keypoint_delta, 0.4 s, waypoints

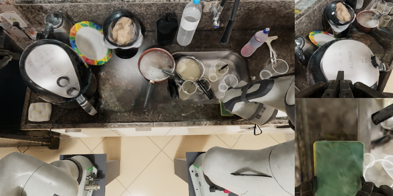R 458 968 229, 0 100 0, 0 0 100, 70. L -463 583 329, 47 82 34, 59 0 -81, 1. Camera 974, 0 96 29, 100 0 0

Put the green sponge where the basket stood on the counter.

R482387502501501541501500459 L500500500497500504502500496
